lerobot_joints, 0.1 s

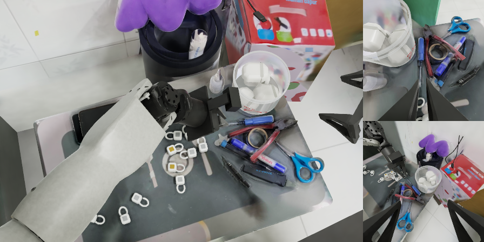R joints 41 -28 -25 134 -17 -36 37, 363 -319 199, 71 44 -55, 53 -85 0, 89. L joints 46 27 -78 -88 14 22 50, 459 -138 50, -19 -63 -75, -95 31 -2, 14. Camera 175 94 984, 32 -15 -93, -43 -90 0
{"right_j1.pos": 41.1, "right_j2.pos": -28.0, "right_j3.pos": -24.8, "right_j4.pos": 133.9, "right_j5.pos": -17.3, "right_j6.pos": -36.4, "right_j7.pos": 36.5, "right_grip.pos": 99, "left_j1.pos": 46.1, "left_j2.pos": 26.9, "left_j3.pos": -78.4, "left_j4.pos": -87.9, "left_j5.pos": 14.3, "left_j6.pos": 22.3, "left_j7.pos": 50.3, "left_grip.pos": 15}

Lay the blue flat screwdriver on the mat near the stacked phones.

{"right_j1.pos": 40.9, "right_j2.pos": -28.0, "right_j3.pos": -24.9, "right_j4.pos": 133.9, "right_j5.pos": -17.2, "right_j6.pos": -36.5, "right_j7.pos": 36.3, "right_grip.pos": 99, "left_j1.pos": 45.7, "left_j2.pos": 26.1, "left_j3.pos": -78.4, "left_j4.pos": -86.8, "left_j5.pos": 14.3, "left_j6.pos": 21.6, "left_j7.pos": 50.1, "left_grip.pos": 15}
